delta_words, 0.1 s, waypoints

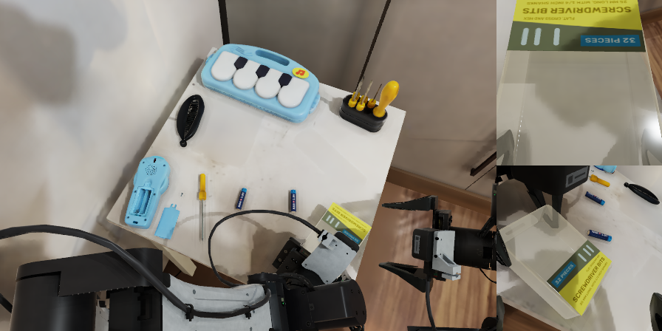R 228 619 158, -85 45 27, 5 -44 90, 98. L 122 686 134, 41 70 58, 79 4 -61, 83. Camera 709, -1 90 43, 100 2 0

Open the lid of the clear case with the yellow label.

R left 10 down 8 away 2 tipnear 4 ccw 3 L left 10 up 10 near 15 cw 26 tipright 3 close 7
